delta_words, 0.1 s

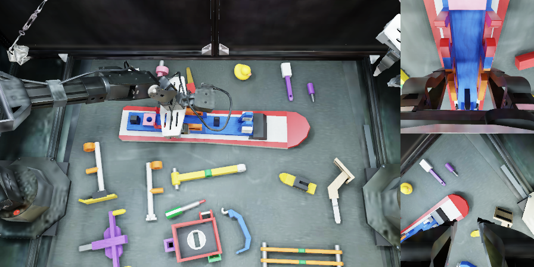R 330 565 320, -10 98 19, 75 20 -63, 22. L -67 812 335, 33 95 0, 6 -2 100, 51. Camera 849, -4 94 35, 100 4 0

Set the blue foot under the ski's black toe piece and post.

L left 5 down 5 near 2 tipleft 1 close 41
